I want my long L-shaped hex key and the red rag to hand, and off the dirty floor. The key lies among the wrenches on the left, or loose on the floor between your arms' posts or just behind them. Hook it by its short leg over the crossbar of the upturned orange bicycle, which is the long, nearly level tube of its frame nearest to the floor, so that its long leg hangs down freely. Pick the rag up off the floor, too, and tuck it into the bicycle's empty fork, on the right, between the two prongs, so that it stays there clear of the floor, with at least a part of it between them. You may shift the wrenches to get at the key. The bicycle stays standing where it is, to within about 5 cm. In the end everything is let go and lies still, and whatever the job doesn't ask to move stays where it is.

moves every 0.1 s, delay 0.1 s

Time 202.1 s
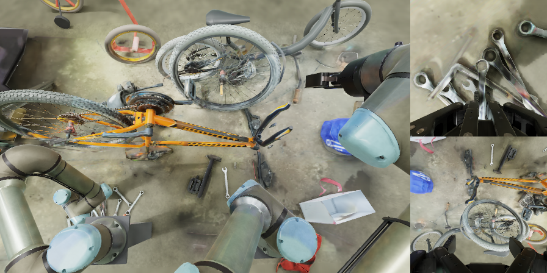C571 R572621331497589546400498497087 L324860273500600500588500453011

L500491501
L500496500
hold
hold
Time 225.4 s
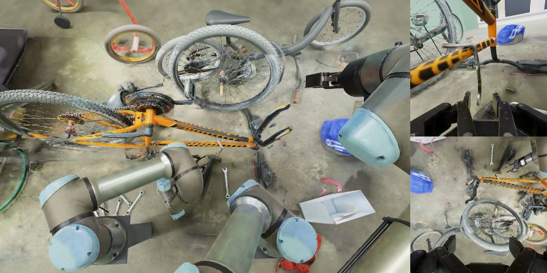C571 R572621331497589546400498497087 L502828331575540553550519415040

L502498501
L502498501
L502499501
L501499500
hold
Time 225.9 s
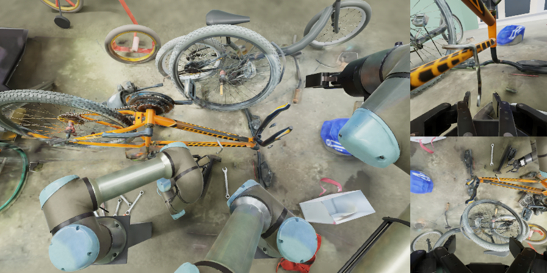C571 R572621331497589546400498497087 L502827332575540553550519415040

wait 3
R506504501499502500500
R525514504496508501500
R553531506491517502500
R581550504487526503500
R602567496483533503500
R617581482481539503500
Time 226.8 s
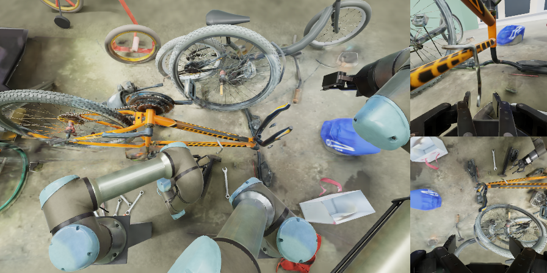C571 R592633332504594535402496520087 L503827332575540553550519415040

R626594465478545503500
R581563471485530501500
R579569458484532501500
R582580439482536500500
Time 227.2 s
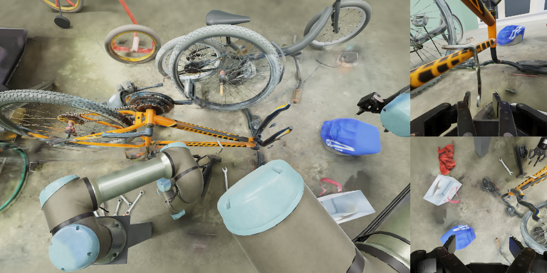C571 R629661322511599509422503562087 L503827332575540553550519415040

R573573444484533501500
R561573433483532500500
R556580417481536499500
R548572425483531499500
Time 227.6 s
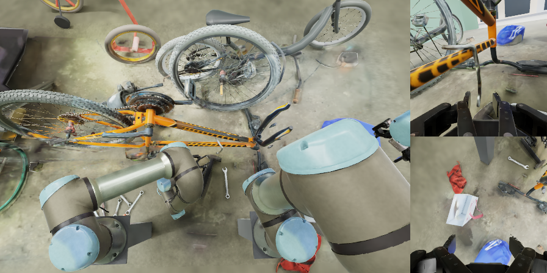C571 R654687299509598484453518586087 L503827332575540553550519415040

R532565422483529498500
R522567413481530497500
R519562421483528498500
R506553428484524498500
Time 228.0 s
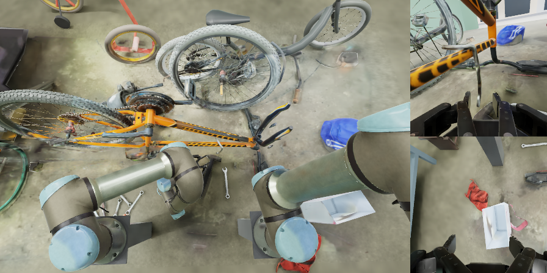C571 R666714267499591459491541591087 L503827332575540553550519415040

R499550427484523497500
R492562407480528497500
R486548425483522497500
R485535445487517498500
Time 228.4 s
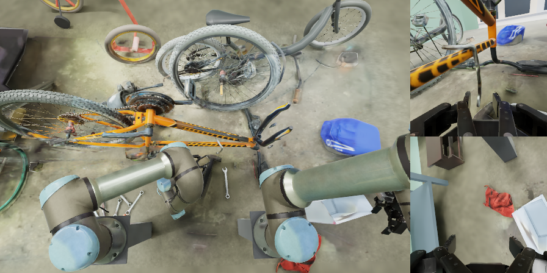C571 R665733240487581443519559579087 L503827332575540553550519415040

R489521466491510499500
R494509485496504500500
R498502496
hold
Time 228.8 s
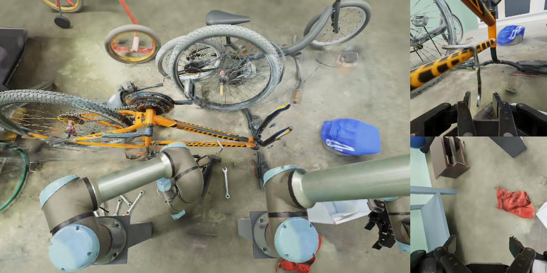C571 R661740228481575437528566570087 L503827332575540553550519415040

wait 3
R500500499
R497502498499502500500
R494504495497503499500
R489506492494505500500
R486508490492506499500
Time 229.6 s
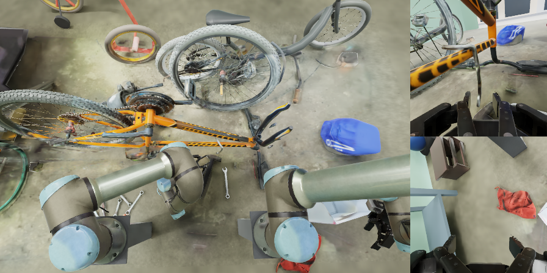C571 R660741227479574436530567567087 L503827332575540553550519415040

R483509488490507500500
R481510487488507499500
R478511485487507499500
R477511484485507497500
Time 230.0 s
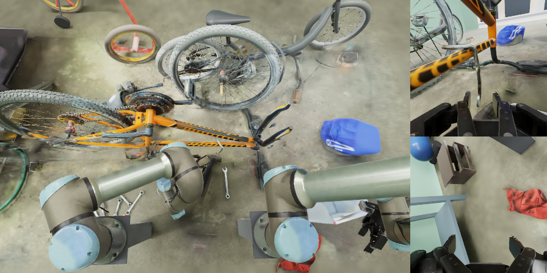C571 R654744223474565429536575555087 L503827332575540553550519415040

R476511482484507497500
R476510482482506496500
R475509481481505495500
R476508482480503494500
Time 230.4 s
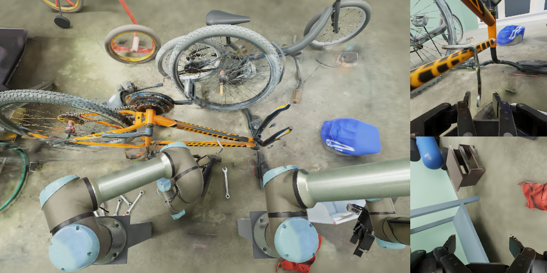C571 R646747217470550419543583535087 L503827332575540553550519415040

R477508482480501493500
R479507484481499492500
R480507484481498491500
R482507486482496491500
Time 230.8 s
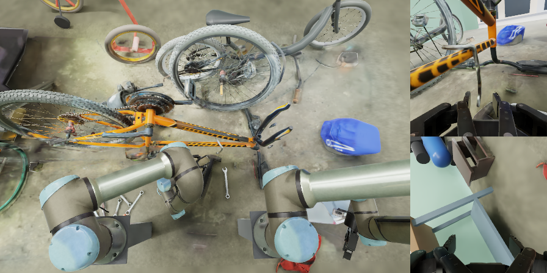C571 R638750211473531409551585514087 L503827332575540553550519415040

R484508487483494490500
R486509489484491490500
R488510491486489489500
R489512493488488489500
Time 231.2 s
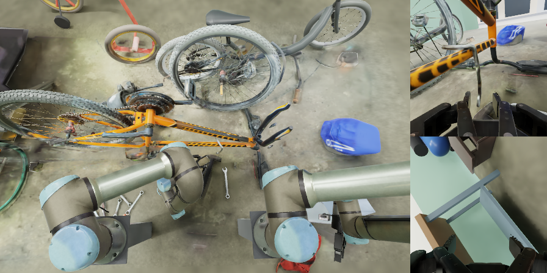C571 R633752206483514402561579500087 L503827332575540553550519415040

R490513495491487489500
R491515497492486489500
R492516499495486489500
R492517500497485489500
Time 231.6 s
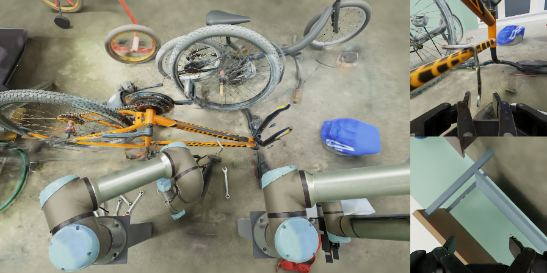C571 R629757204501503400572570502087 L503827332575540553550519415040

R492518501499486490500
R492520503501486491500
R492521504503487492500
R492521505504487493500
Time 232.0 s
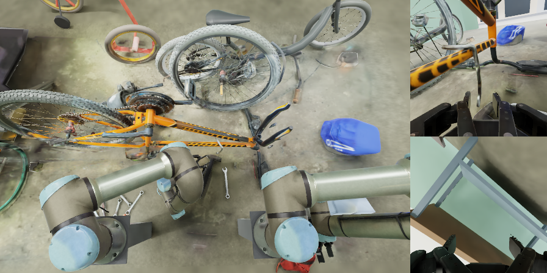C571 R627763205518500402579560514087 L503827332575540553550519415040

R491520505505488494500
R491519506505490494500
R491518506506491495500
R491516505506492496500
